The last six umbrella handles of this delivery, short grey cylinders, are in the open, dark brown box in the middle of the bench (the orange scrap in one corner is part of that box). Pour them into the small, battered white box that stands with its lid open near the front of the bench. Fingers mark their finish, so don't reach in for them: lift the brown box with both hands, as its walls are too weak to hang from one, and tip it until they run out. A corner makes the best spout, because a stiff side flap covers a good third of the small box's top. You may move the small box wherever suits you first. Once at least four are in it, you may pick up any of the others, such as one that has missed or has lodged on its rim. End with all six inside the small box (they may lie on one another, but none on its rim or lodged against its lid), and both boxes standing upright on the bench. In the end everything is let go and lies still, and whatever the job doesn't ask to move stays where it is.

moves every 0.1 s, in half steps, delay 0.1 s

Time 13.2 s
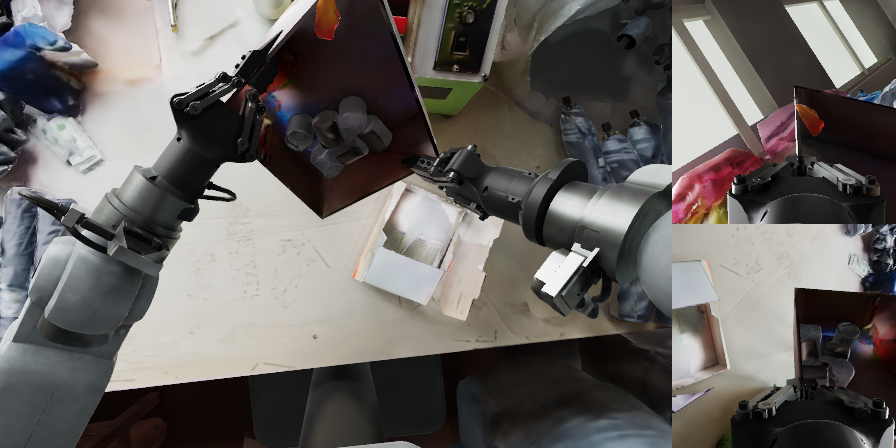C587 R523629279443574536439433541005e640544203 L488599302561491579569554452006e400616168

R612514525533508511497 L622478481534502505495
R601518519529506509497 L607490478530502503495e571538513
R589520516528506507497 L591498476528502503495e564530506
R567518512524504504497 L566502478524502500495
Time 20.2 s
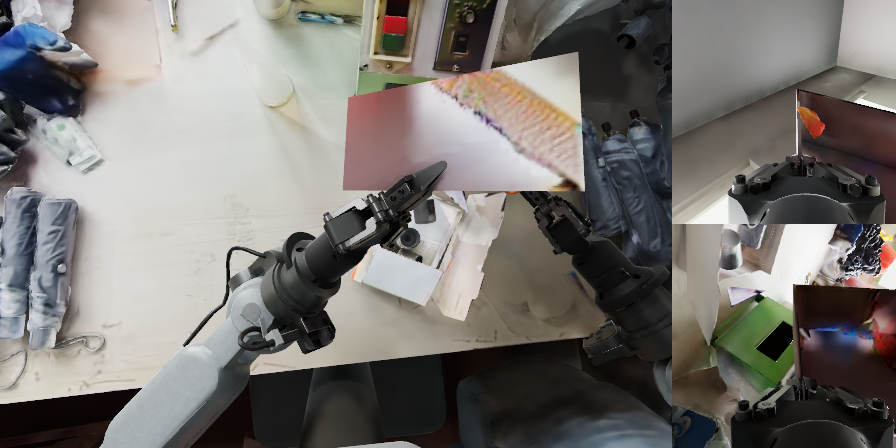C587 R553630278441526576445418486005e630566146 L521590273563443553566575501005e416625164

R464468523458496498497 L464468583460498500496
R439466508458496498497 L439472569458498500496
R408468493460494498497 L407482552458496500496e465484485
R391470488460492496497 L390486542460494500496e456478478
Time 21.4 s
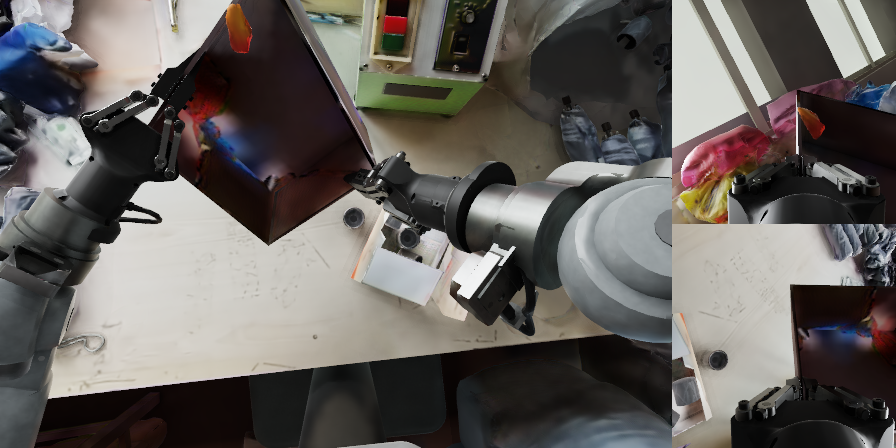C587 R500627272444580522438442553005e624528234 L464601297558501582574542447005e394610154

R399552487462490496496 L392598514460494500496
R404558491462490498496 L398602515460494502496
R416566498460490500497 L410614516458494502496
R421568503460492500497 L416618518458496502496
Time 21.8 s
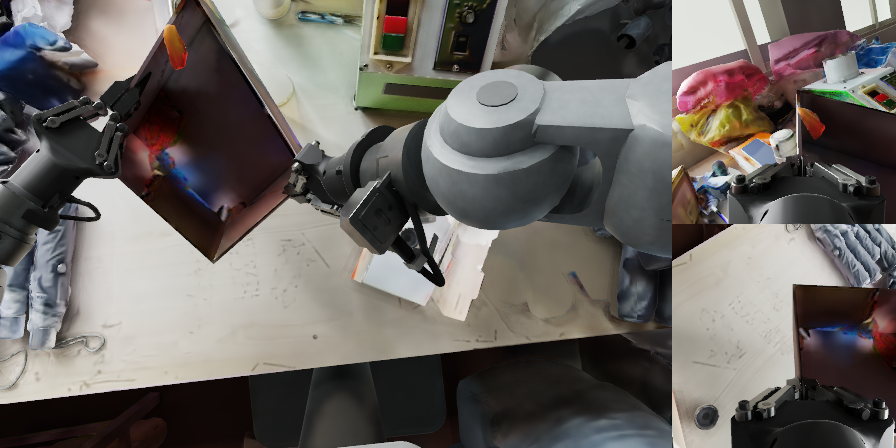C587 R481637269445583495434460563005e603530255 L443620299554525580577525441005e388604155

R435572508458496500497 L432626522456498500496
R445574511456496500497 L442632523454498500496
R462568517462496498497 L460618520460498500496
R474558518468498499497 L472600519464500501496
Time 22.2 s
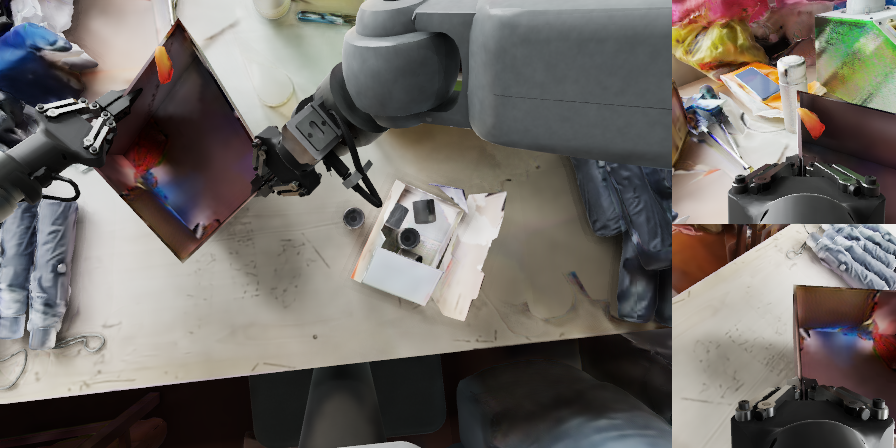C587 R469650269446578468432481571005e586541266 L431644303553548570578505438005e385603165

R487544515476500500497 L487576515474500500496
R491536513482500500497 L491558511480500500496
R495530506490500499497 L496542504490502501496
R496526502 L496528500
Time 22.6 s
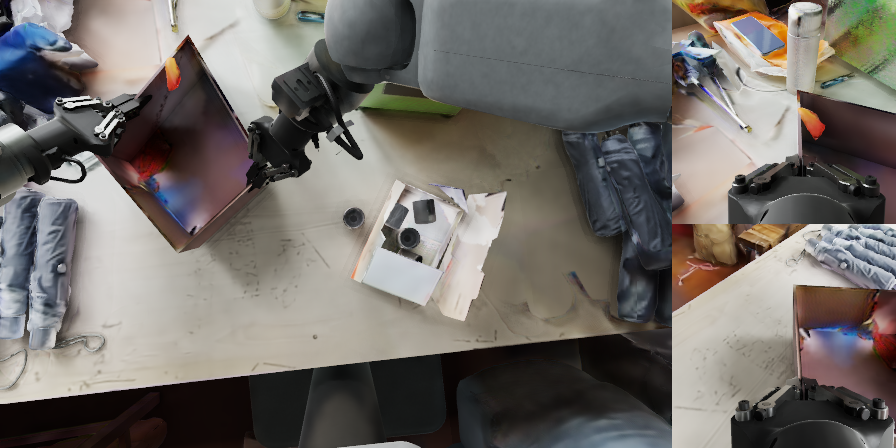C587 R466658271446572455432494573005e576551269 L427657305552559561578494438005e385604174

R500516498500498500533 L500518496498502500532
R502510498502498500533 L502510496498502500532
R502504496502498502526 L506506497500502500526
R503504492500496502508 L508506497500502500509
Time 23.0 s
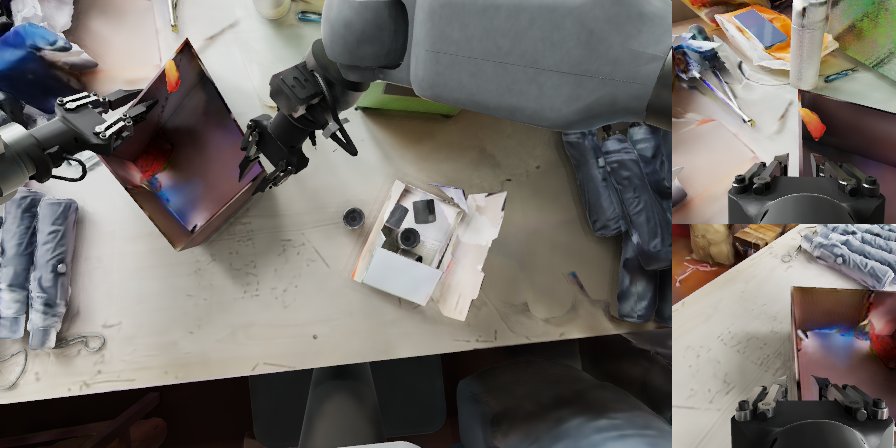C587 R465660272446571456432494573032e575553269 L426660305552560561579494438031e385604175

R505504492 L508504497
R505506494 L509504495
R503504494 L506504497
R502502496 L504504496
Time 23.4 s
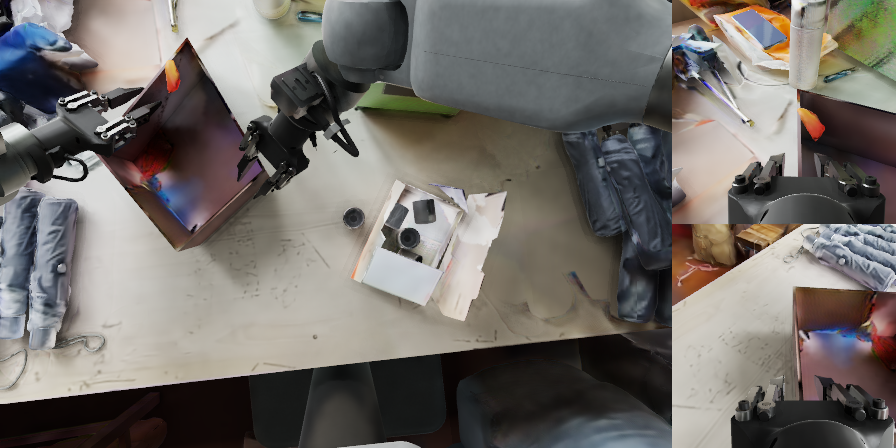C587 R465660272446571455432494573036e575553269 L427660305552560561578494438035e386604175

hold
hold
hold
R506476503500500500505 L495476493
R511452507500500498505 L489454489
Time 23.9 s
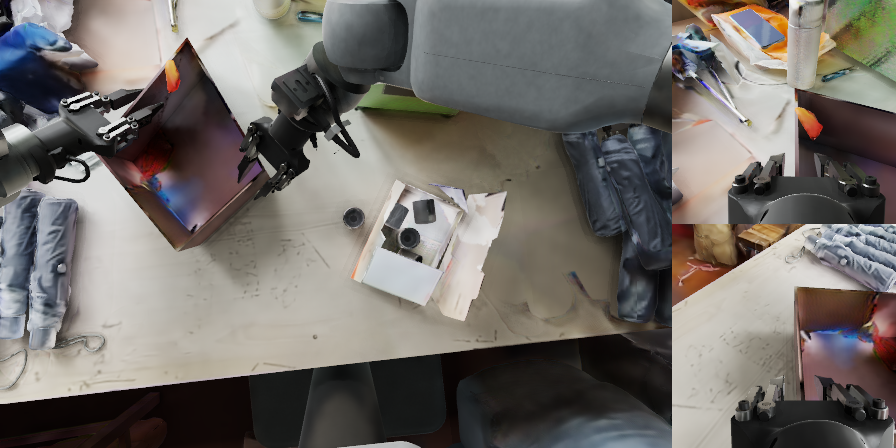C587 R466660271446571454431494572036e575552269 L427660305553560560578494438035e385604175

R514428519 L481428486
R516418526 L480422482
R519414528 L478420478
R523414528 L476420476e458444476
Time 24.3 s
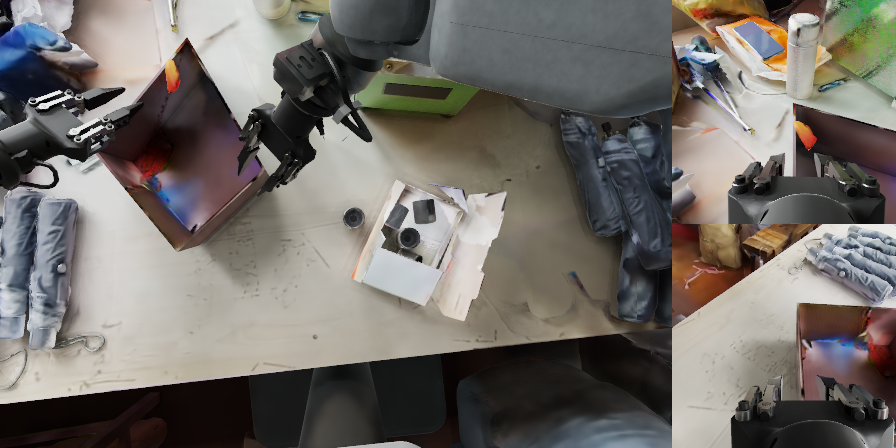C587 R469648273448572454431495572040e579546268 L424648301553560560578494438035e381599171

R523420530 L474426473e458438474
R523428530 L472438473
R512456519 L485466485
R503480510 L494486495
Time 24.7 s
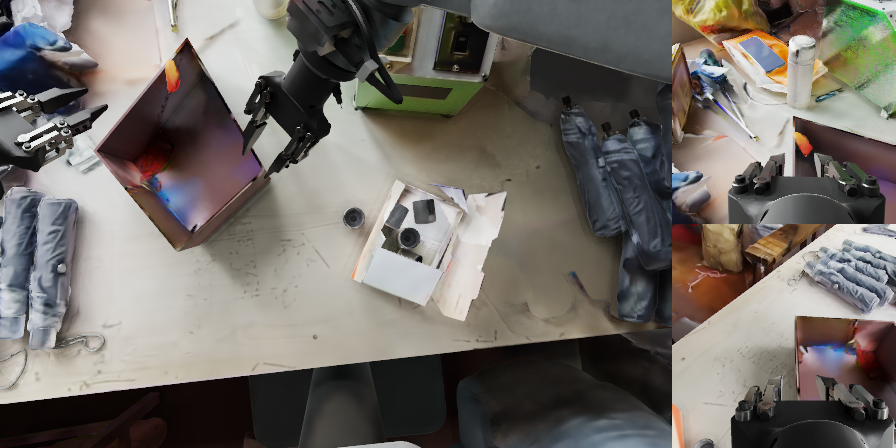C587 R474635277447572454431495572040e584539267 L419635296553560560578494438035e374589167

R498496502
R498496502
R500496502
R500498502
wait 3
R509504495508488497514
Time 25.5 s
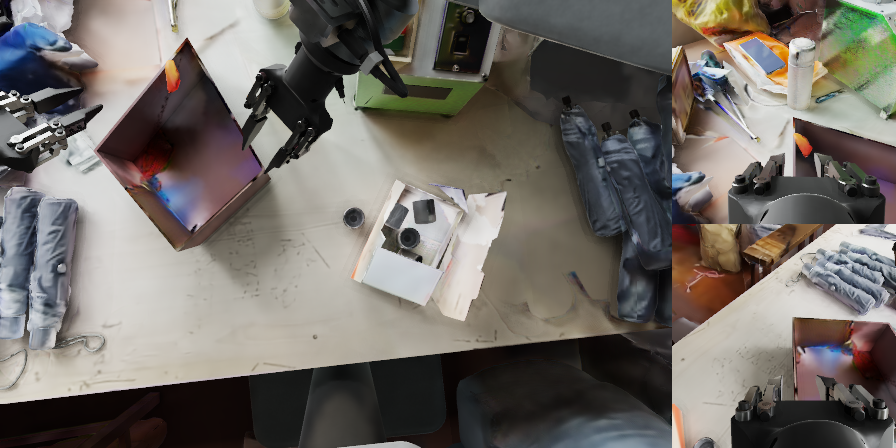C587 R474633278447572455431494572040e585537266 L419634296553560560578494438035e374588166

R519508488519474494514
R522510482523466492510
R522512478521464492500
R524514480521466492500
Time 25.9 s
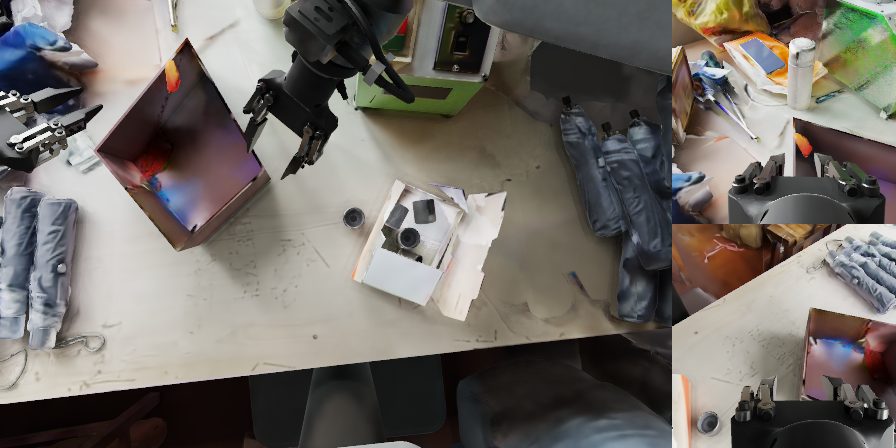C587 R478635276457579456420489558054e583534267 L419634296553560560578494438035e374588166

R524514480521466492500
R524514480521464494500
R526516482521464494500
R526516482520466496500
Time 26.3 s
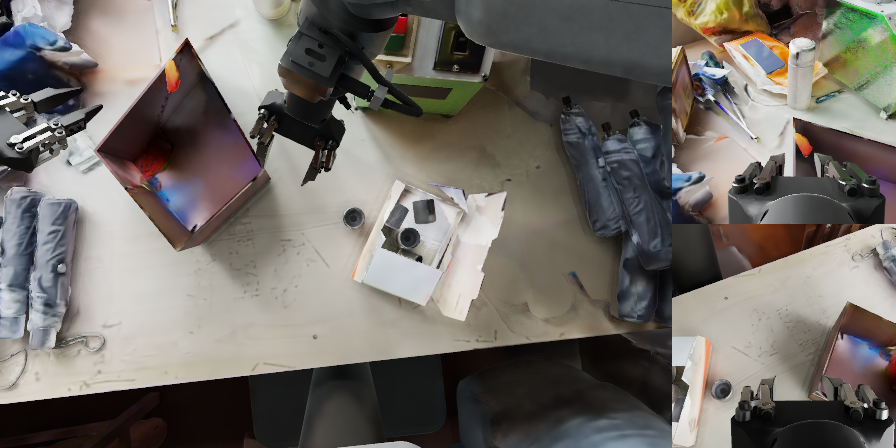C587 R483637274471587460407486535054e580530267 L419634296553560560578494438035e374588166

R526516482520464496500
R528518483520464496500
R528518483518464498500
R530520483518464500500
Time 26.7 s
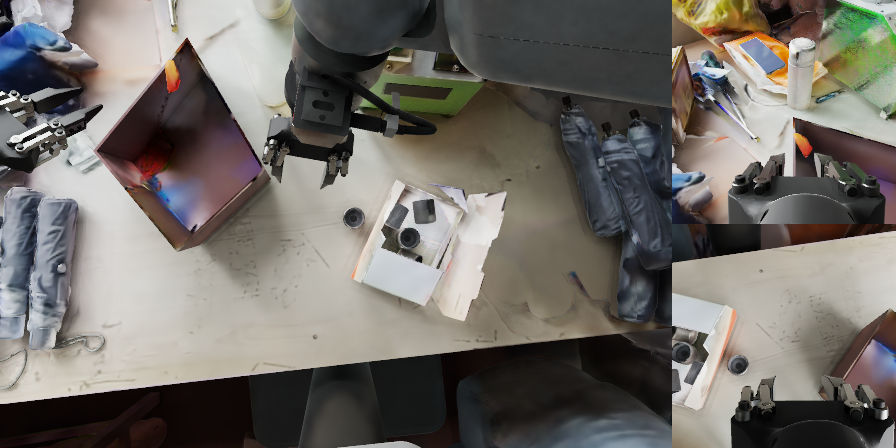C587 R488640271483593468402485509054e579527266 L419634296553560560578494438035e374588166

R532520485518464500500
R532520483516464498500
R532522483516464498500
R530522483516462500500
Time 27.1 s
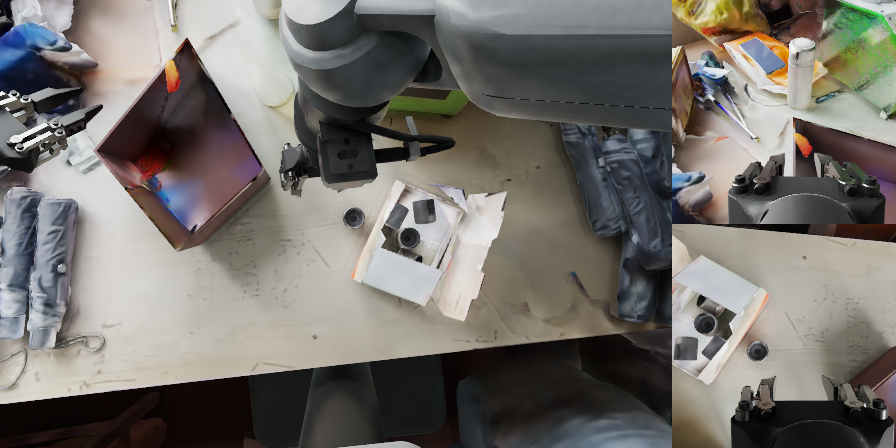C587 R494644269490597477403486481054e581525266 L419634296553560560578494438035e374588166

R532522481514464499500
R532522481514464499500
R530524481514464499500
R530524477514464497500
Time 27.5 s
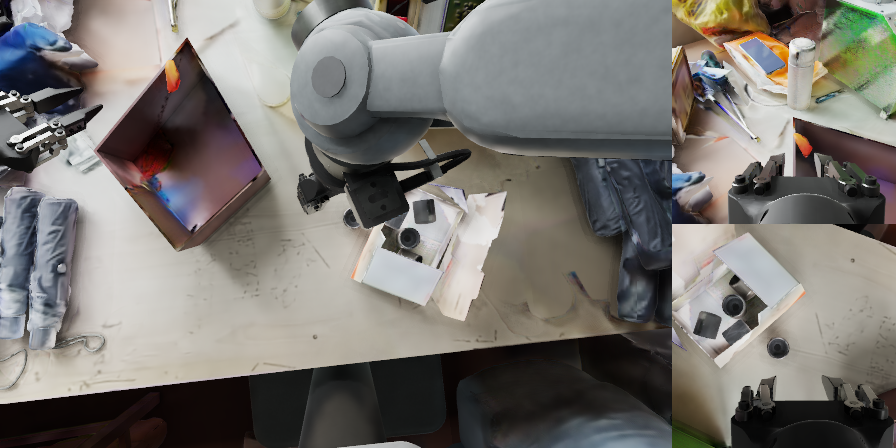C587 R499648267495599487411490455054e583525265 L419634296553560560578494438035e374588166

R530526475514464495500
R529526473513462495500
R527526472513462495500
R516516479506480497500
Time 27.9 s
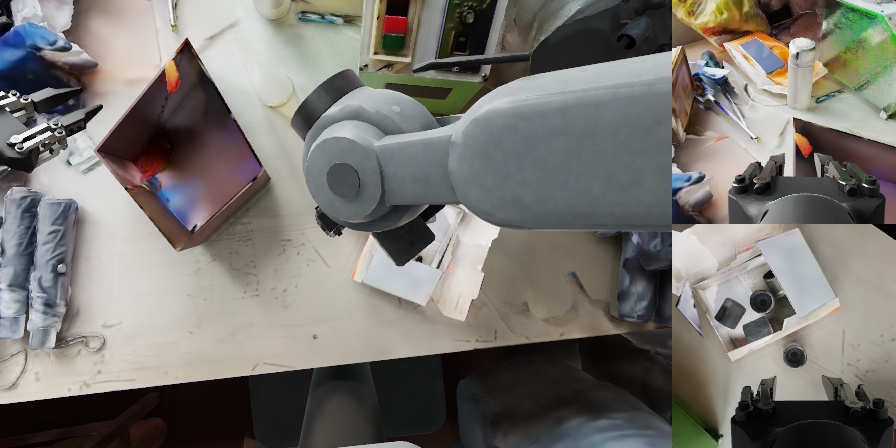C587 R504653264500600498426499433054e584526265 L419634296553560560578494438035e374588166

R507508485500494498500e492492501
R502504496e492490501
hold
hold
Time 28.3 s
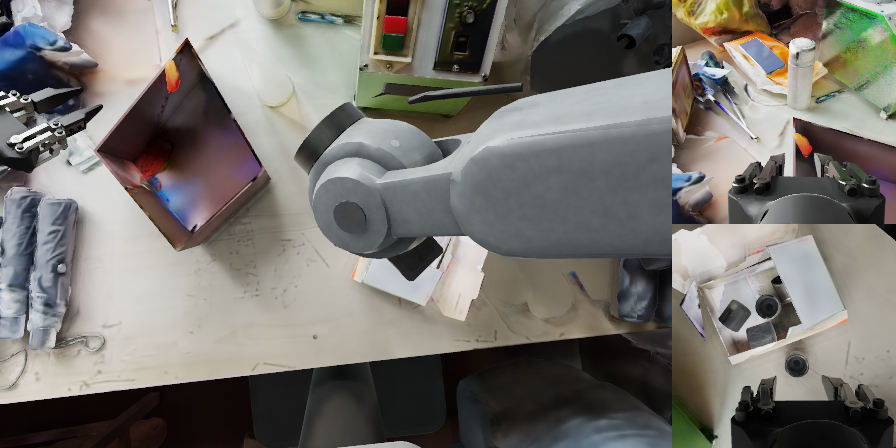C587 R505654262501600500430500429054e583526265 L419634296553560560578494438035e374588166

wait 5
R500524500
R500548500
R503558494
R501554494e473520512
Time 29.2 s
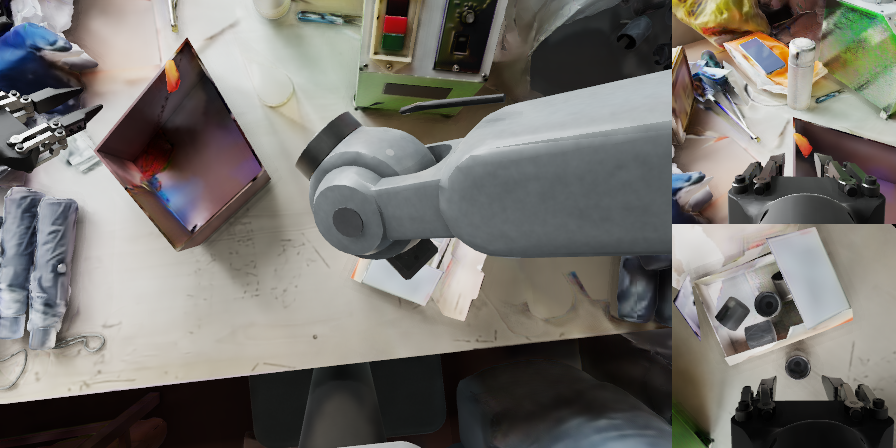C587 R505659262501600500430501428054e581529266 L419634296553560560578494438035e374588166

R500546496e471510509
R504538500
R502532498
R502528498
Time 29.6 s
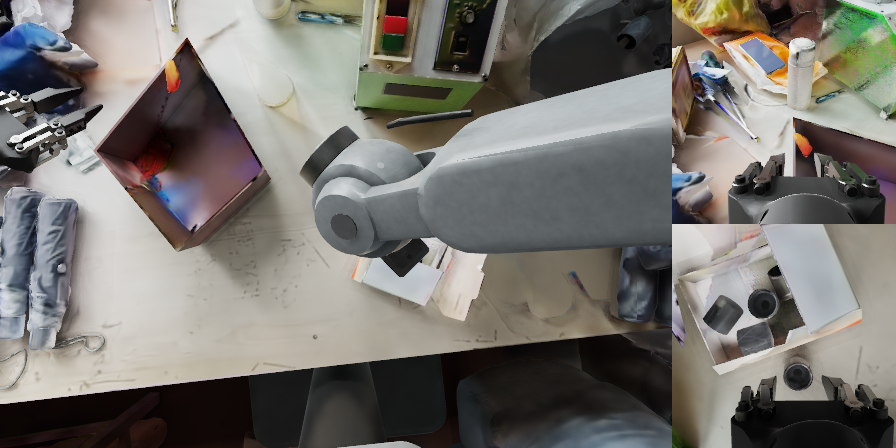C587 R505668261501600500430501428054e577532268 L419634296553560560578494438035e374588166

R500524498
R500520500e482498504
R500512500500500500476e484492502
R504504502500500498476
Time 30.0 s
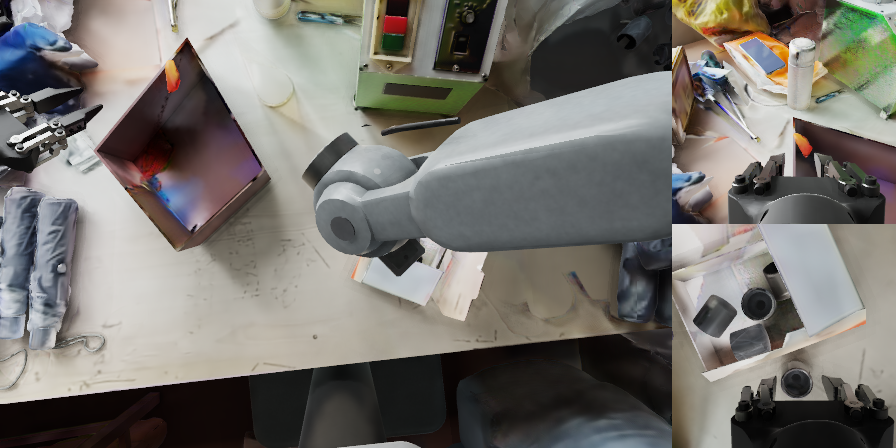C587 R505672261501600499430500428051e576534269 L419634296553560560578494438036e374588166

R502500504500500500482
R500500504500500500494
R502500502500500500494
R502500502500502500494
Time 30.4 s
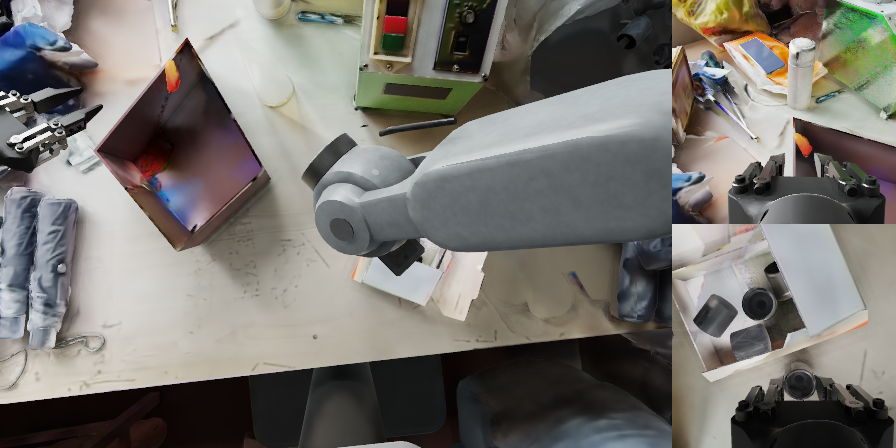C587 R505672261501600499431500428036e575533269 L419634296553560560578494438036e374588166

R502500502500500500504
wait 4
R500482500
R500464500
R498438500
R496422502
R510414501502498502500e521420474
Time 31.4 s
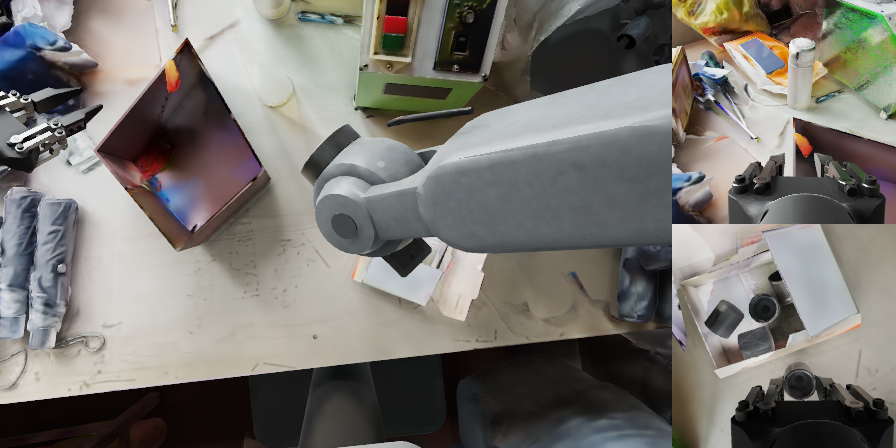C587 R506664260502600499430500428036e577527267 L419634296553560560578494438036e374588166

R526414498502494502500e531414465
R563446490502486500500
R586478484502484500500
R603498473500484500500
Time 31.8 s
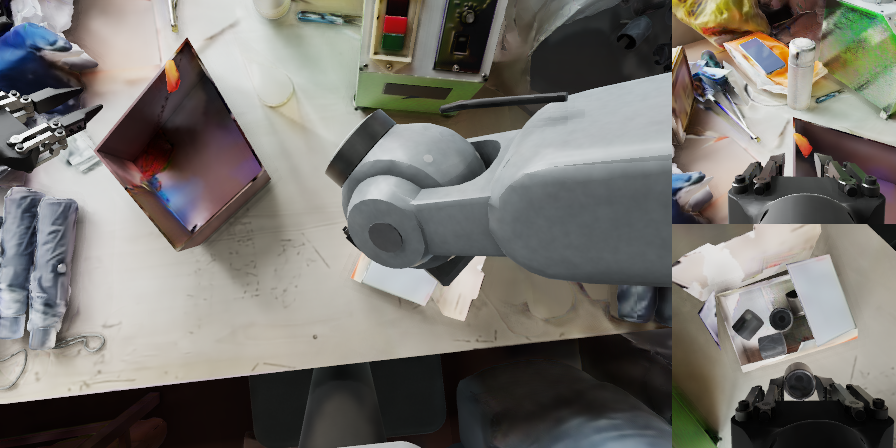C587 R514652260501600500436501423036e585515261 L419634296553560560578494438036e374588166

R601498473498484500500e579474447
R591510474498486500500e559472453
R586522482500486498500
R552544483498492500500
